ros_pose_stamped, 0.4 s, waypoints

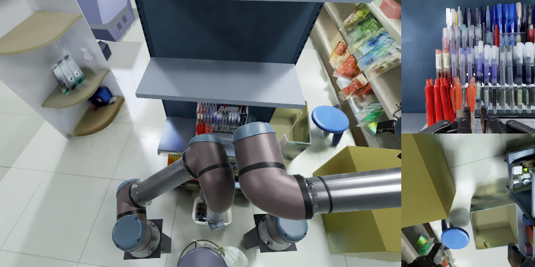R 243 -661 432, 43 -21 -88, 42 91 -1, 87. L 468 -43 103, 100 -7 -6, -7 -100 -4, 16. Camera -102 23 998, 57 -1 -82, -4 -100 -2
right_pose: {position: {x: 0.2430, y: -0.6605, z: 0.4321}, orientation: {x: 0.205, y: 0.948, z: -0.058, w: 0.238}}
right_gripper: {position: 0.0873}
left_pose: {position: {x: 0.4681, y: -0.0435, z: 0.1032}, orientation: {x: 0.729, y: -0.041, z: 0.684, w: 0.008}}
left_gripper: {position: 0.0163}

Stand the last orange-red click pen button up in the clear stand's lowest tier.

right_pose: {position: {x: 0.2430, y: -0.6605, z: 0.4322}, orientation: {x: 0.205, y: 0.948, z: -0.058, w: 0.238}}
right_gripper: {position: 0.0875}
left_pose: {position: {x: 0.4099, y: -0.1012, z: 0.1364}, orientation: {x: 0.782, y: -0.100, z: 0.612, w: 0.067}}
left_gripper: {position: 0.0157}
